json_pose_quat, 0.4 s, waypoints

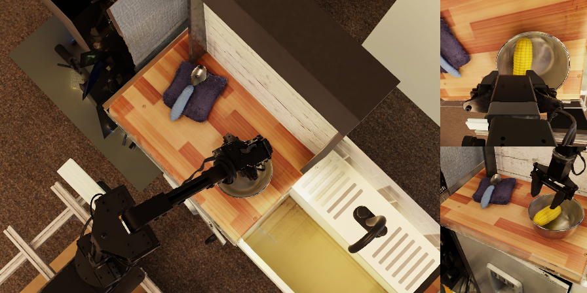R 309 -42 76, -8 21 -97, -21 -96 -19, 44. Camera 169 -146 1163, 12 13 -98, 70 -71 0
{"arm": {"position": [0.309, -0.042, 0.076], "rotation": [0.102, -0.988, 0.101, 0.053], "gripper": 0.044}}

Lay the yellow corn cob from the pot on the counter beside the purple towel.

{"arm": {"position": [0.307, -0.051, 0.066], "rotation": [0.093, -0.988, 0.106, 0.056]}}
